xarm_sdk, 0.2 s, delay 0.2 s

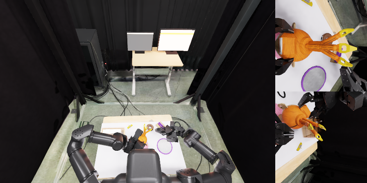R 424 -169 201, 23 92 -31, 97 -24 0, 0. L 355 -16 155, 49 -42 -77, -64 -77 1, 56. Camera -42 38 1211, 68 -4 -73, -3 -100 2
right.set_servo_cartesian([424.0, -168.7, 201.1, 179.6, -72.0, 76.4])
right.set_gripper_position(0)
left.set_servo_cartesian([355.1, -16.2, 154.7, 179.3, -40.0, -39.5])
left.set_gripper_position(452)

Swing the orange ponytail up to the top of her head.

right.set_servo_cartesian([424.0, -168.5, 201.1, 179.5, -71.9, 76.4])
left.set_servo_cartesian([361.5, -11.6, 154.7, 179.8, -39.8, -39.8])
left.set_gripper_position(339)
